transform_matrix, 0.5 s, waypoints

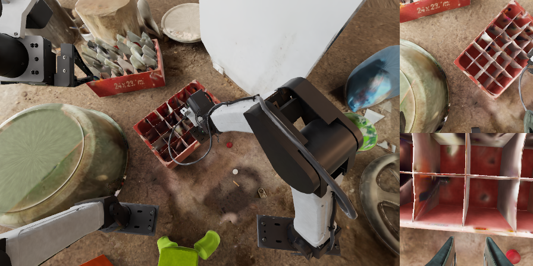R 319 43 160, 20 26 -94, 77 -64 -1, 26. L 267 297 534, 45 0 -89, 1 -100 0, 98. Camera 55 -2 789, 38 7 -92, 8 -100 -4
right matrix: 0.607 0.768 0.204 0.319 0.723 -0.640 0.261 0.043 0.331 -0.011 -0.944 0.160; gripper: 0.026
left matrix: 0.893 0.005 0.450 0.267 0.004 -1.000 0.004 0.297 0.450 -0.002 -0.893 0.534; gripper: 0.098

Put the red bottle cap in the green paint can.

right matrix: 0.590 0.775 0.225 0.321 0.726 -0.632 0.272 0.045 0.353 0.003 -0.936 0.176
left matrix: 0.892 0.005 0.451 0.268 0.004 -1.000 0.004 0.297 0.451 -0.002 -0.892 0.534
